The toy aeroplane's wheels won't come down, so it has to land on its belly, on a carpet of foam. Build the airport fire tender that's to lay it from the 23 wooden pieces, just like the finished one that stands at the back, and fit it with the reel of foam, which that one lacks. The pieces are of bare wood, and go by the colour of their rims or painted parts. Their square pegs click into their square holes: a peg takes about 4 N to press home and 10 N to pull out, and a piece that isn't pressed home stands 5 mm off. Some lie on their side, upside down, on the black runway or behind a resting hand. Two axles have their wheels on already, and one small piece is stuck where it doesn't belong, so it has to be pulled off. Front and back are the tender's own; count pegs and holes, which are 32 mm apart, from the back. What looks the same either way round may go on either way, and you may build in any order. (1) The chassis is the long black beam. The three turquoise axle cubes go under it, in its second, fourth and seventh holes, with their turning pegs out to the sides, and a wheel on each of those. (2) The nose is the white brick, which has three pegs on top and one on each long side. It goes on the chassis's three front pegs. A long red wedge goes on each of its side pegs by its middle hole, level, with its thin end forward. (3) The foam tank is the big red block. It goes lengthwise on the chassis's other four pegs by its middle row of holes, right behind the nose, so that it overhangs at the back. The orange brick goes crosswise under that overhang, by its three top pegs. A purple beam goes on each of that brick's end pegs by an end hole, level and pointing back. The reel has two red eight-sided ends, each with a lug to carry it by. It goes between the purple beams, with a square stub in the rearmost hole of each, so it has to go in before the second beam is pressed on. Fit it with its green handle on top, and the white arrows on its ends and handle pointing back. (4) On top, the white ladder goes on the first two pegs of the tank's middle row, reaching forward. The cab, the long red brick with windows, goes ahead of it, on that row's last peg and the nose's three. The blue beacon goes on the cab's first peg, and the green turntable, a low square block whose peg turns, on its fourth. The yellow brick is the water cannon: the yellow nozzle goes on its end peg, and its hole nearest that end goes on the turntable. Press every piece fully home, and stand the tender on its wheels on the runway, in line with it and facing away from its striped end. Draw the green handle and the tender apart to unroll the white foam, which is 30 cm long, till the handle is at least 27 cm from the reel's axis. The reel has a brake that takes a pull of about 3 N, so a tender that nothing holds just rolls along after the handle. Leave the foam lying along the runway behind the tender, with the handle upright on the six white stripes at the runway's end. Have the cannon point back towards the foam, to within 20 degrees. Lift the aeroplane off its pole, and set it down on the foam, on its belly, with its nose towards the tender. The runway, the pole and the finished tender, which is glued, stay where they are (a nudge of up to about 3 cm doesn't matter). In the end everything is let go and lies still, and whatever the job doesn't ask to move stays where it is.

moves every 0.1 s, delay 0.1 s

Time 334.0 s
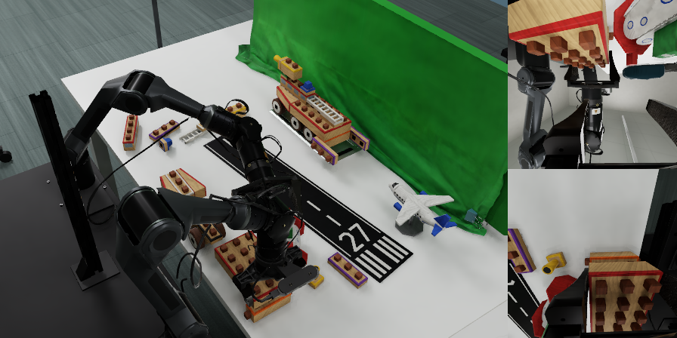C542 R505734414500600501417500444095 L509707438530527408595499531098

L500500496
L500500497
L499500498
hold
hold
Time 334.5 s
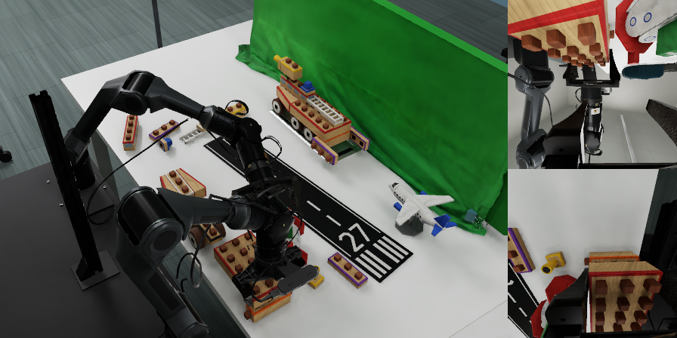C542 R505734414500600500417500444095 L509706437531526409595500532098

hold
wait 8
R500499500501500501490
R500498500
R500501500
R500504500
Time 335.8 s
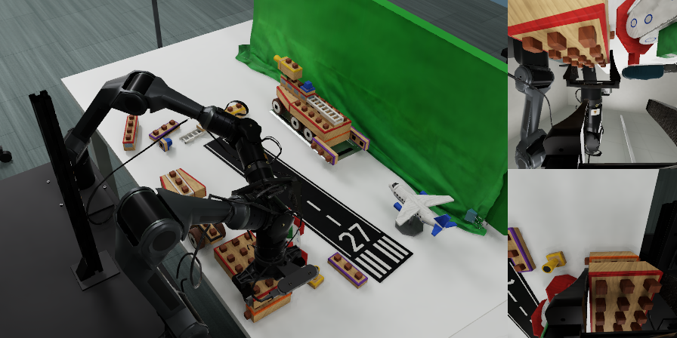C542 R505734414500600501417501444095 L509707437531526409595500532098

R500504500
R500505500
R500504501
R501503501
R501502501
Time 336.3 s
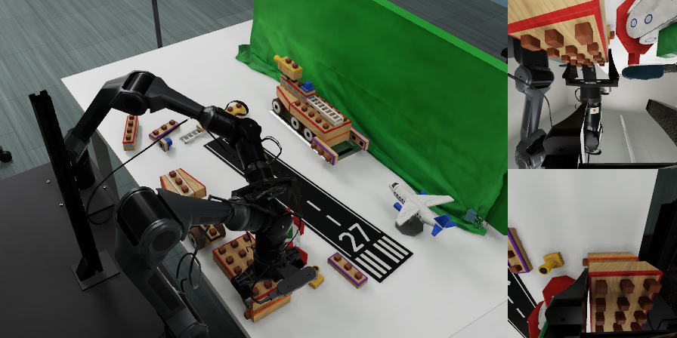C542 R504735413500600500418500443095 L509707437531526409595500532098

R501502501
R501502501
R501502501
R501502501
R500502501
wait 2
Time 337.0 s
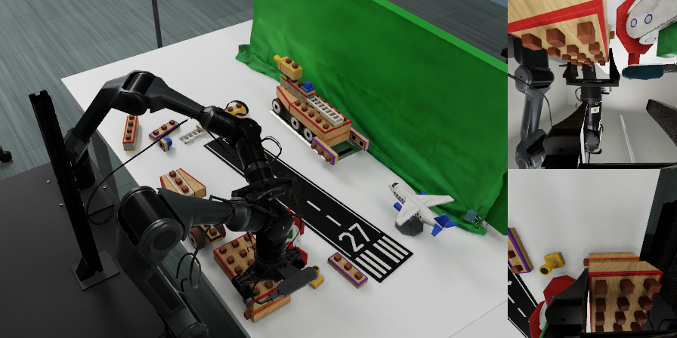C542 R505735414500600501417500444095 L509707437531526409595500532098

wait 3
R500496500
R501492500
R501495500
R502498501500499499490
R502500501
R502501501
